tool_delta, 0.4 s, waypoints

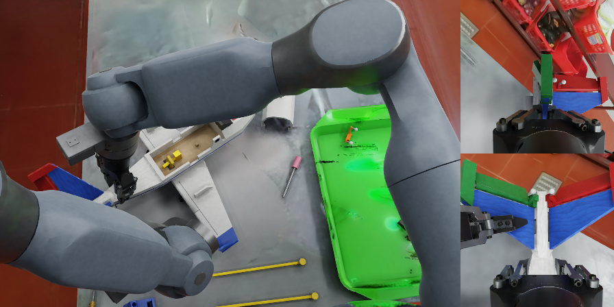R -232 826 279, -21 96 -16, -59 0 81, 40. L -259 797 220, -63 67 40, -41 -72 57, 7. Camera 900, 0 91 41, 100 0 0

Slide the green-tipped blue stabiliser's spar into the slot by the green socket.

R500500500500500500487 L498500505500500500493
